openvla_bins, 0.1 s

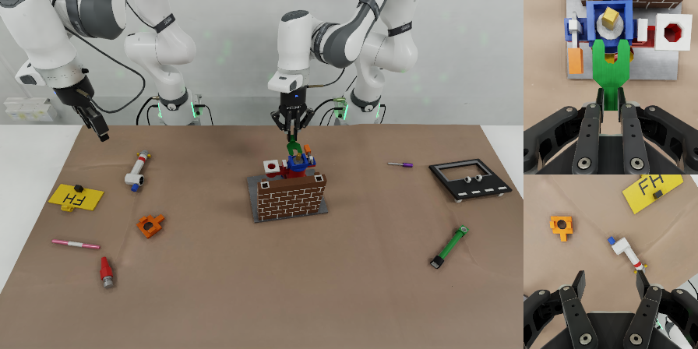R -427 -112 809, -2 60 80, -72 -57 41, 66. L 95 -119 973, 3 82 57, -98 12 -12, 18. Camera 876, 1 -60 -80

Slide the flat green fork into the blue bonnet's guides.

128 128 128 128 128 128 191 128 128 127 128 128 128 0
